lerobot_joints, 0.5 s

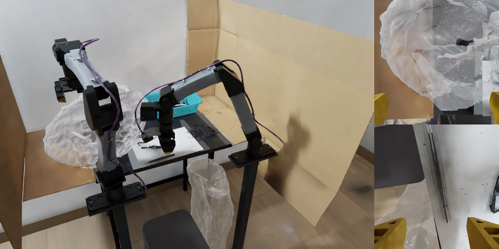R joints 71 115 89 -61 0 -11, 130 60 67, 3 5 -100, 99 -15 2, 52. L joints 12 77 97 -82 7 10, 280 350 301, 47 -2 -88, 0 -100 2, 92. Camera -773 368 796, 77 -35 -54, -41 -91 0
{"right_j1.pos": 70.6, "right_j2.pos": 114.6, "right_j3.pos": 88.9, "right_j4.pos": -61.0, "right_j5.pos": 0.3, "right_j6.pos": -10.8, "right_grip.pos": 56, "left_j1.pos": 12.3, "left_j2.pos": 77.4, "left_j3.pos": 96.7, "left_j4.pos": -82.0, "left_j5.pos": 6.6, "left_j6.pos": 10.5, "left_grip.pos": 99}

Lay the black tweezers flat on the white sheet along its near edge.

{"right_j1.pos": 69.9, "right_j2.pos": 92.1, "right_j3.pos": 81.4, "right_j4.pos": -63.1, "right_j5.pos": 6.4, "right_j6.pos": 19.5, "right_grip.pos": 96, "left_j1.pos": 12.3, "left_j2.pos": 77.4, "left_j3.pos": 96.7, "left_j4.pos": -82.0, "left_j5.pos": 6.5, "left_j6.pos": 10.5, "left_grip.pos": 100}
